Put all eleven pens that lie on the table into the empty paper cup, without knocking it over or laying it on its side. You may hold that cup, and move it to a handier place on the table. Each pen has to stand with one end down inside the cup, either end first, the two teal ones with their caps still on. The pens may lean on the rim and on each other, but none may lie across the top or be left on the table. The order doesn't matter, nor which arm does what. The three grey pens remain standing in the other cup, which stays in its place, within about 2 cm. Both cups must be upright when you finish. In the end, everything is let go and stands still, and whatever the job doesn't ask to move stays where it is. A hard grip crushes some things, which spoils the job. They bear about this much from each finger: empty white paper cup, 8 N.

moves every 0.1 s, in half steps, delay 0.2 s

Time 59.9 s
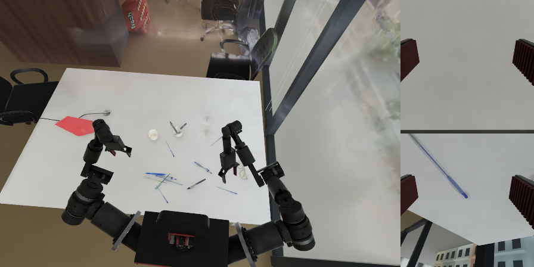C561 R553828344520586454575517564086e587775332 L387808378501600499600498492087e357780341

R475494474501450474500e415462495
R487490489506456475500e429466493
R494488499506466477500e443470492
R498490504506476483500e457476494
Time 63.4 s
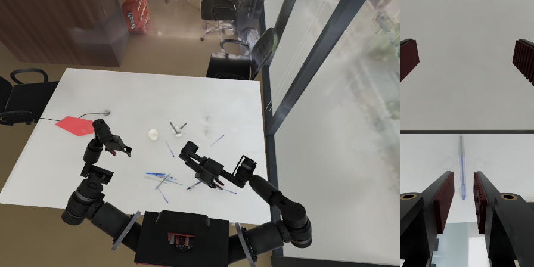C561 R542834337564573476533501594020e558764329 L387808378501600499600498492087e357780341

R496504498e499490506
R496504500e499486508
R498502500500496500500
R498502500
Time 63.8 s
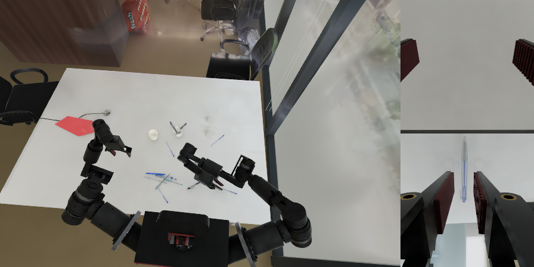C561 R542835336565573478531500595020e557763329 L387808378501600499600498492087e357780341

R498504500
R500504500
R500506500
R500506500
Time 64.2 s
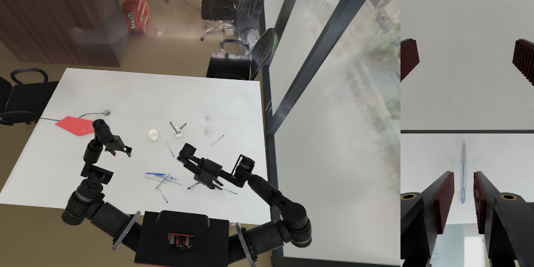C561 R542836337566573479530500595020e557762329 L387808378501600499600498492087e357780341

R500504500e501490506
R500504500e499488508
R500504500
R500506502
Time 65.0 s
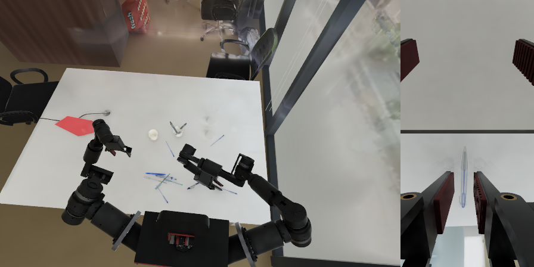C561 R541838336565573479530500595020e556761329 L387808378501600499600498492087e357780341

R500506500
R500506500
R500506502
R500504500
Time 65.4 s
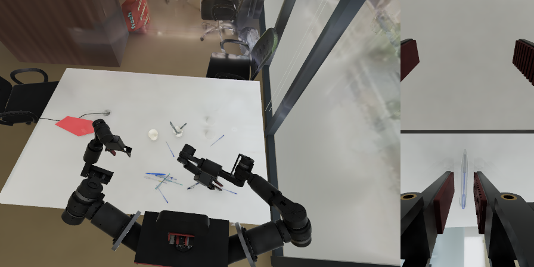C561 R541839337565573479530500595020e556761329 L387808378501600499600498492087e357780341

R500504500e499490506
R500506500e499490506
R500500500
R500500500
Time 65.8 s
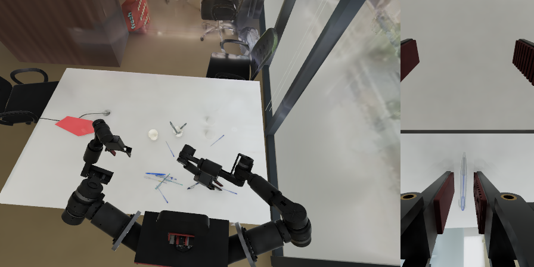C561 R541839337566573480530500596020e556760330 L387808378501600499600498492087e357780341

hold
hold
R500502500500500500484
R500500500500500500484
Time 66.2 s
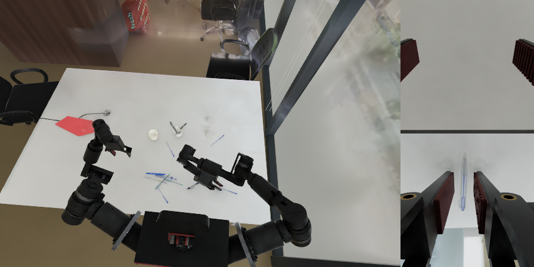C561 R541839337566573480530500596020e556760330 L387808378501600499600498492087e357780341

R500500500500500500492
hold
hold
hold
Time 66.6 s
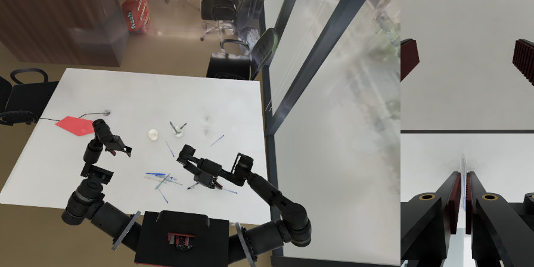C561 R541839337566573480529500596005e557760330 L387808378501600499600498492087e357780341

R500474500500500500505
R500448500
R500420500507502513500
R498398502515504527500
R500392504517502532500
R501390506519504532500
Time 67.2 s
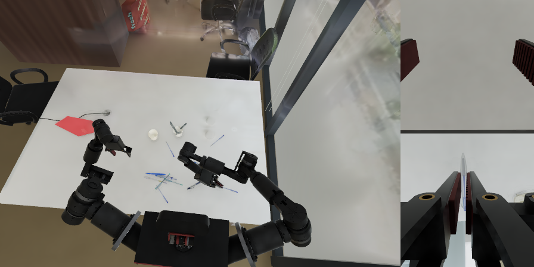C561 R541827337561577482531497595005e562759334 L387808378501600499600498492087e357780341

R498392504517506532500e552468539
R498390504518506534500e544456540
R502436504510500519500
R500482502503498506500
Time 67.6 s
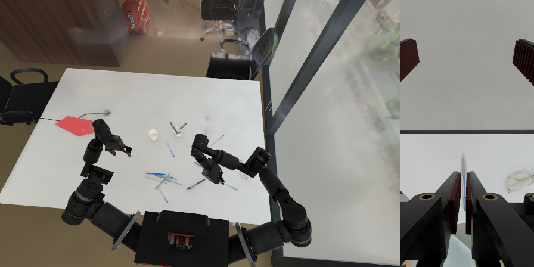C561 R540804337540591491538493592005e574757341 L387808378501600499600498492087e357780341

hold
hold
R494502501e498500500
R478508502497500506500e498500498
R452514505496498517500e498504498
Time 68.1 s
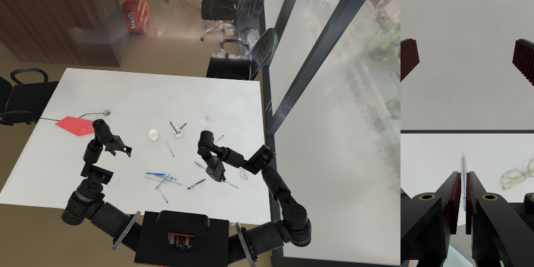C561 R541798337535594493538492592005e577754343 L387808378501600499600498492087e357780341

R428520507494498523500e494506497
R404522510491498529500e491506495
R385522516492498535500e489508493
R368518526492500541500e489510493
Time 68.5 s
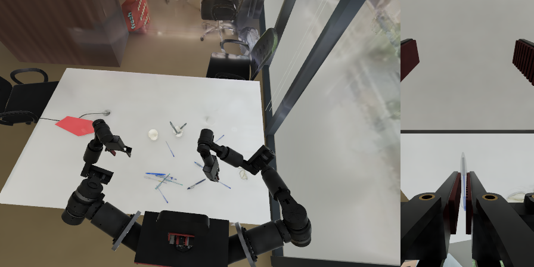C561 R529802339522597490537501593005e576755343 L387808378501600499600498492087e357780341

R355512535495502545500e489510491
R346502544497502549500e487510491
R341492558499504550500e487512489
R345482572501506550500e485512489
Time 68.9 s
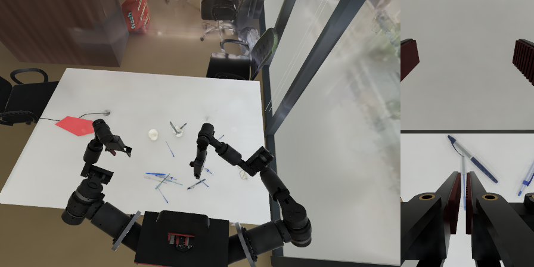C561 R500805345491599486533516593005e574757341 L387808378501600499600498492087e357780341

R348474586505508552500e485512489
R361466599509510549500e487512489
R377460613511514547500e485512489
R394458621513516545500e487512489
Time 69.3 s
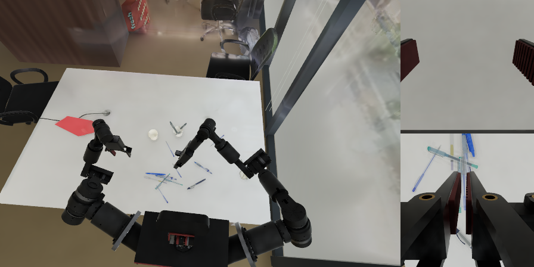C561 R467801361454588490528525593005e571759339 L387808378501600499600498492087e357780341

R413458628514518541500e487512489
R433460631516520537500e487510489
R451462632517522532500e487510489
R468468624517522526500e489508491
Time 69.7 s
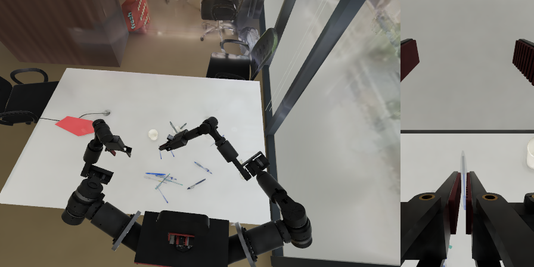C561 R445791388428569506530524592005e568761337 L387808378501600499600498492087e357780341

R482474614516522522500e489506491
R494482601514520519500e491506491
R503488586511518513500e491504493
R507492570509514509500e493502495
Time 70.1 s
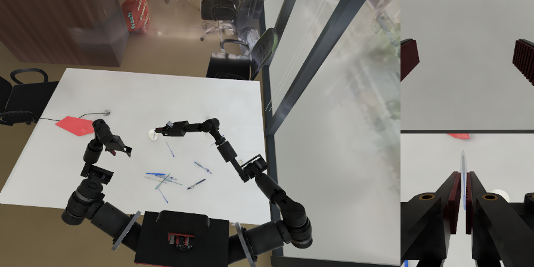C561 R439785414419552526541519589005e566763335 L387808378501600499600498492087e357780341

R507494550507510507500e496502496
R505498528502506504500e498502498
R501500508e498500498
hold
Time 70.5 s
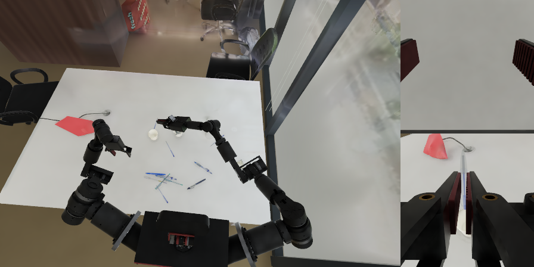C561 R440783427419545537548516586005e565764334 L387808378501600499600498492087e357780341

hold
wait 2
L504504498500498498500e500502496
L516514494497490494500e499510488
L531528487495480488500e498516476
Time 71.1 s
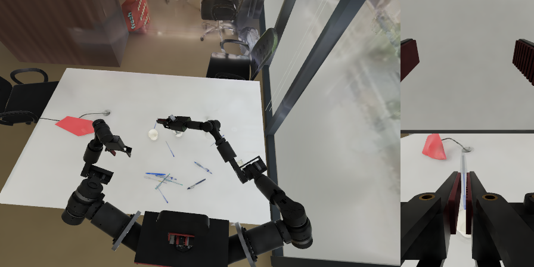C561 R440784428419545537548516586005e564764334 L388808378502600499600498492087e357780341

L544542479492472483500e494526462
L555550472488462477500e493532450
L563554465483454476500e492534441
L566556461479448474500e491534431
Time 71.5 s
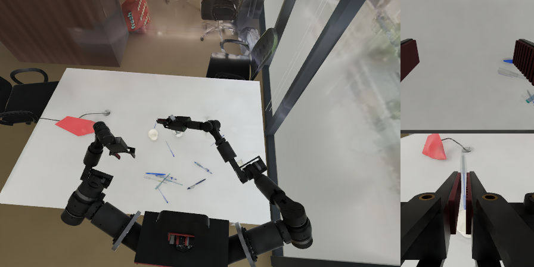C561 R440784428419545537548516586005e564764334 L395814375512599496599488511087e356784335

L568554461475444472500e490534421
L568548461473438471500e491532414
L563542463471434473500e491528408
L555536466467434473500e493522408
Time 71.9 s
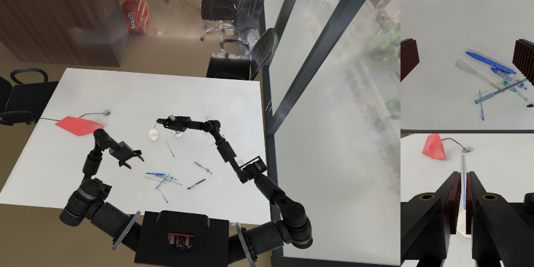C561 R440784428419545537548516586005e564764334 L410825368535593491581475552087e354790321

L547532471465436475500e493516410
L538526478466440477500e493512414
L529520485470444479500e496506420
L517516490472450483500e497504428
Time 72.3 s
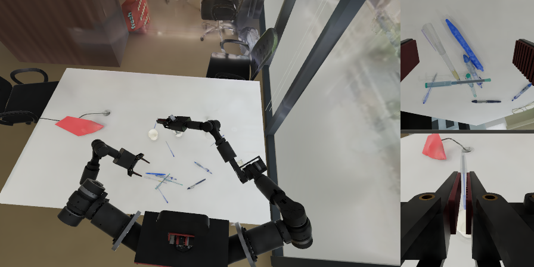C561 R440784428419545537548516586005e564764334 L421832362556582492540481589087e353795303

L509512493476458486500e498500442
L506508495483470492500e500498456
L502506496489484495500e500498476
L500502498496494498500e499500490
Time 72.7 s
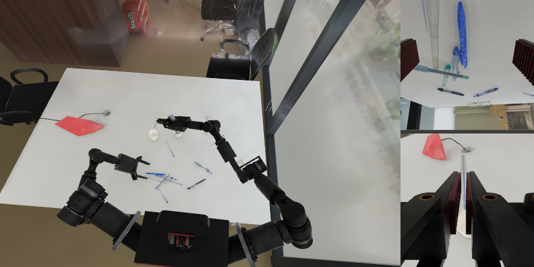C561 R440784428419545537548516586005e564764334 L425835360567574499505497600087e352796289

hold
hold
hold
hold
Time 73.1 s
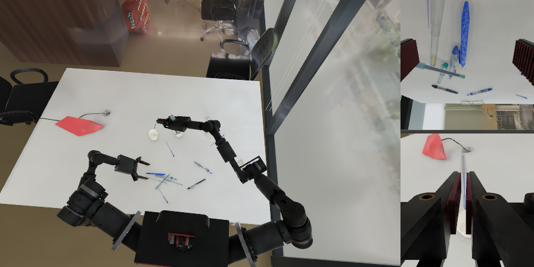C561 R440784428419545537548516586005e564764334 L425835360568573500500500600087e352796287

L502502500500500498460
L504504502500500498460
L504502502500500500460
L502502500500500500463
L502502500500500500482
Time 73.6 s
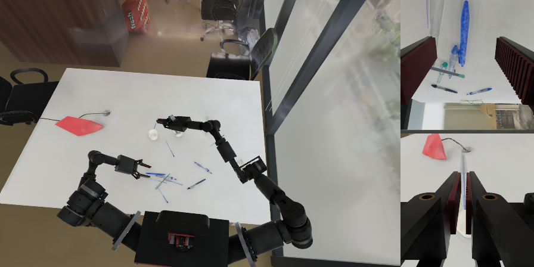C561 R440784428419545537548516586005e564764334 L426836360568573500500500600049e352796287

L500500500500500500494
L500502500
L500504500
L500504500
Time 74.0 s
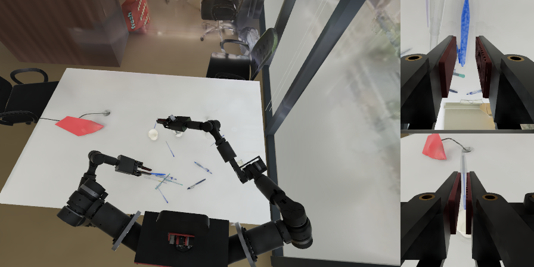C561 R440784428419545537548516586005e564764334 L426836360569573500499500600019e352796286

L500506500
L500506500
L500506500e491494495
L500506500e489494495
L500506500
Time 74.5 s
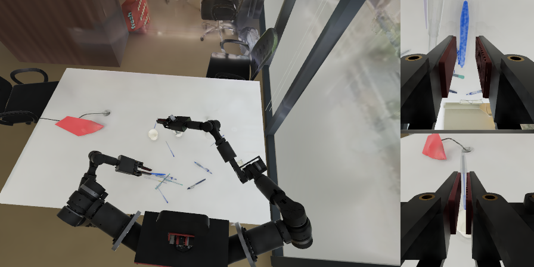C561 R440784428419545537548516586005e564764334 L426836360569572500499500600019e352796286

L500504500
L500504500
L500504500
L500506500
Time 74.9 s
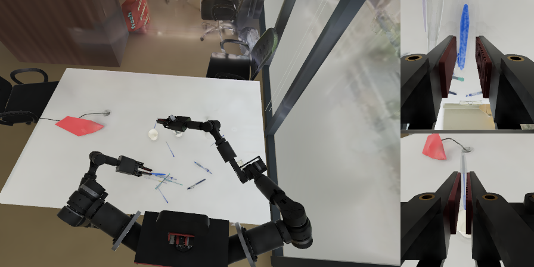C561 R440784428419545537548516586005e564764334 L426838360569573500499500600019e352795286

L500506500
L500506500
L500506498
L500506498
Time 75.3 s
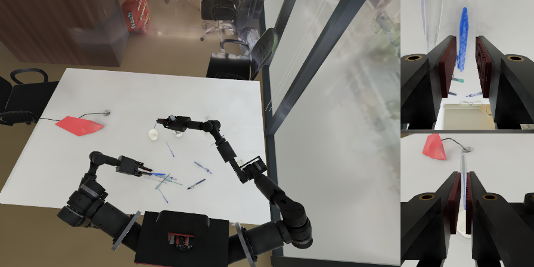C561 R440784428419545537548516586005e564764334 L426838360569573500499500600019e352795286

L500506500
L500504500e491494495
L500504500e489494495
L502506498
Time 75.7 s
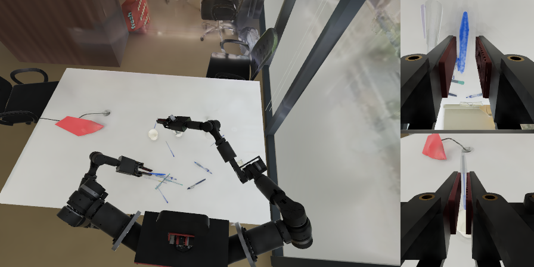C561 R440784428419545537548516586005e564764334 L426839360569572500499500600019e352795285

L500500500
L500500500
hold
hold
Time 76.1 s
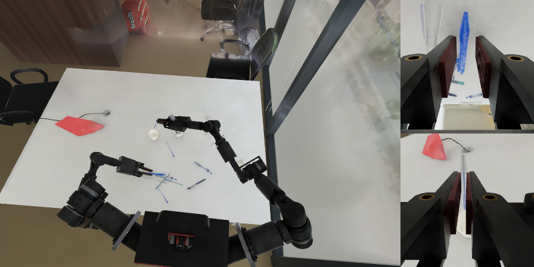C561 R440784428419545537548516586005e564764334 L427840360569572500499500600019e351795285

L500500500500500500486
L500500500500500500486
L500500500500500500492
hold
hold
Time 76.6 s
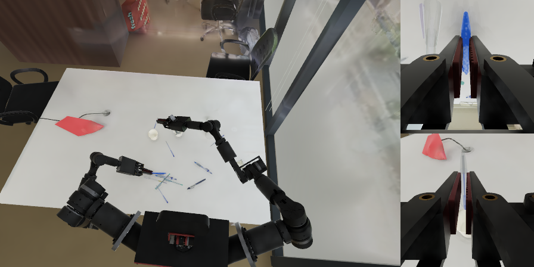C561 R440784428419545537548516586005e564764334 L427840360569572500499500600006e351795285

hold
L500474500500500500506
L500448500
L492426523514510501500
L487410548526518499500
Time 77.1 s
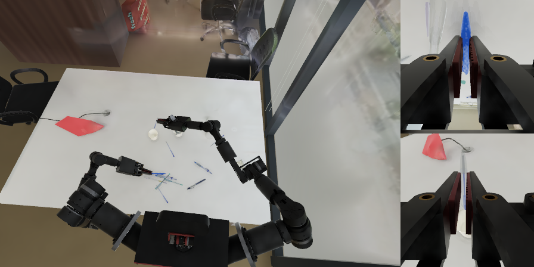C561 R440784428419545537548516586005e564764334 L426837360569573500499501600006e350794287

L482404558528518499500
L482404560528518499500
L488444537549544503500
L497484512571570505500
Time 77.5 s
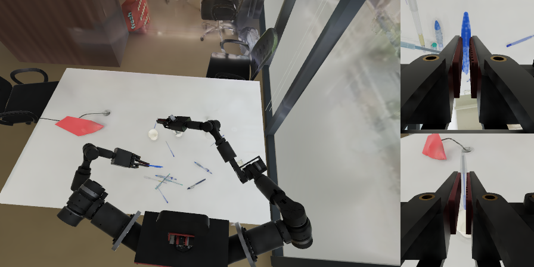C561 R440784428419545537548516586005e564764334 L424819369569572504510485598006e345792297

L500500500571574507500
L500500498569574507500e480486498
L498500500571574505500e479486496
L498500500571572505500
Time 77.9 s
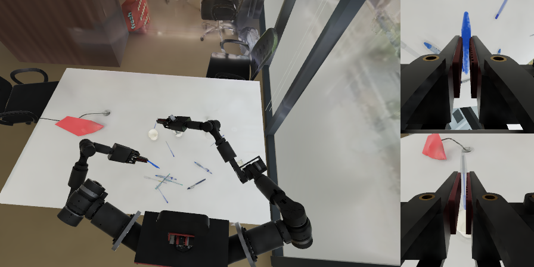C561 R440784428419545537548516586005e564764334 L423814372569572505555442560006e342789302

L498500500537538504500
L500500500506506501500
L500500500
hold
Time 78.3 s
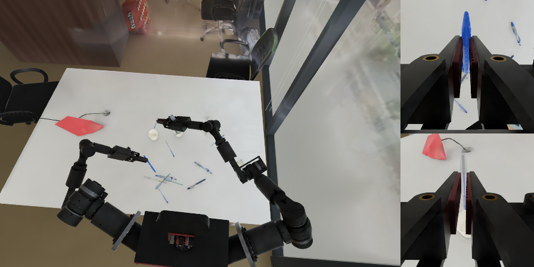C561 R440784428419545537548516586005e564764334 L423814373569572505571431510006e339788301

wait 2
L500498504e498498502
L499494514508504499500e494496505
L499490530516508498500e490492505
L497486545522510496500e485486508
L494480557528512497500e481482508
L491476567534512499500e477480510
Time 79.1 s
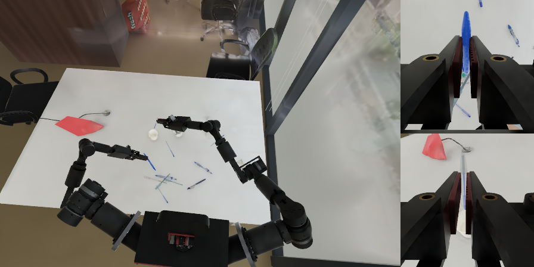C561 R440784428419545537548516586005e564764334 L423812377570570509571429501006e338786302

L488472576540514498500e475478511
L482466582542512500500e473474513
L479462587542512502500e473472515
L475460589545512503500e474470517
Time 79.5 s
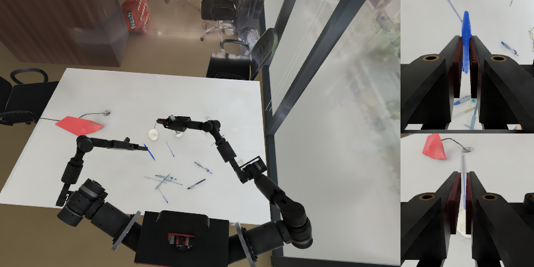C561 R440784428419545537548516586005e564764334 L421806392573565520568432473006e333782305

L471456591547510505500e473470513
L467454588545508507500e475470513
L464456582541506508500e477470512
L465458574539506510500e479472510
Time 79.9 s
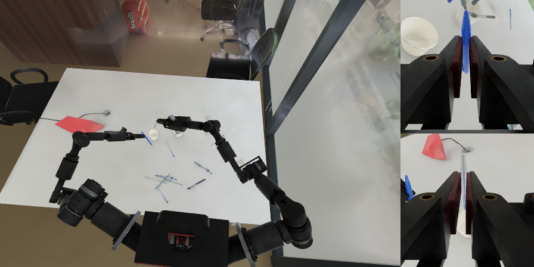C561 R440784428419545537548516586005e564764334 L416797411574558535566449445006e328776308

L468462564533504509500e483476510
L473466551527502507500e487480507
L480474538521502506500e490486505
L488486521513502505500e494490505
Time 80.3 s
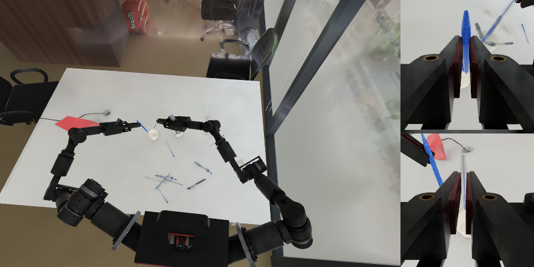C561 R440784428419545537548516586005e564764334 L409789426572551547566471431006e324771310

L495494509e498496502
hold
hold
hold
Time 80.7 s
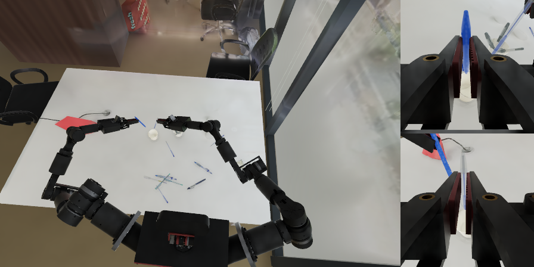C561 R440784428419545537548516586005e564764334 L407786430571549550566478428006e323769310

hold
R500512502 L504512498
R500524502 L508522495
R500530502 L509526493498500498500
R502530502 L509528493
R502530502500502502500e514508501 L510528495
R500528502e516506502 L510528495
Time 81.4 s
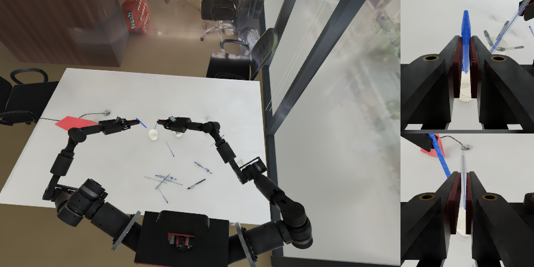C561 R440788428419545537548515586005e564765333 L409789429571549550566478428006e324771309

R502518500 L506518497
R500518500 L504518498
R496524502 L504524500
R496530502 L504528500
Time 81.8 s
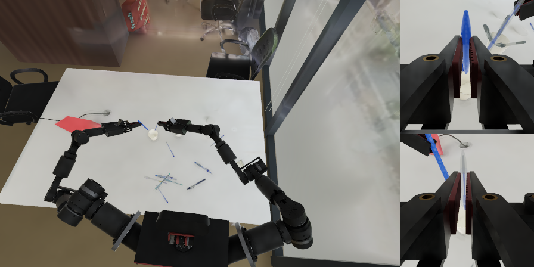C561 R441792429419544538549516586005e566766333 L410794428571549550566477428006e325773308

R494530499 L506528499
R494528499e502496504 L506530499
R494528499e502496504 L506530499
R496530498 L506528499
